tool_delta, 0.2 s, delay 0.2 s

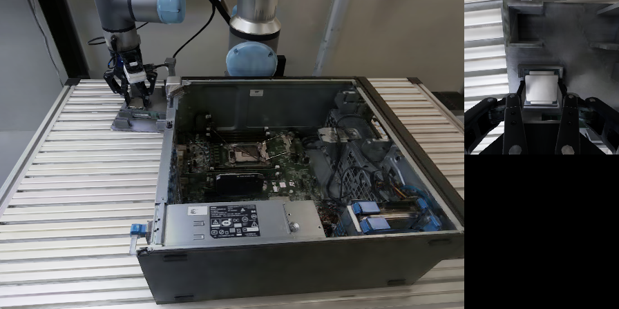R -253 486 696, 0 100 0, 100 0 -2, 44. Camera 507, 3 70 71, 100 -4 0

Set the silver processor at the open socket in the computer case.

R500500497500500500459
